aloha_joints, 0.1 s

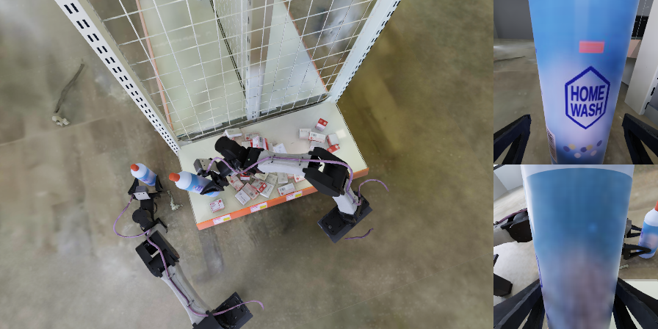R joints 30 122 83 7 -48 -8, 408 74 168, 11 93 -36, 94 -22 -28, 58. L joints 3 185 117 72 36 -5, 645 250 -56, 84 -54 6, -54 -84 3, 89. Camera 145 73 1075, 23 -18 -95, -62 -79 0
[0.056, 3.227, 2.043, 1.263, 0.627, -0.081, 0.99, 0.529, 2.137, 1.456, 0.115, -0.844, -0.140, 0.65]

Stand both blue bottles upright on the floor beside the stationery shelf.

[0.085, 2.997, 1.716, 1.256, 0.668, -0.011, 1.00, 0.529, 2.137, 1.456, 0.198, -0.836, -0.133, 0.20]
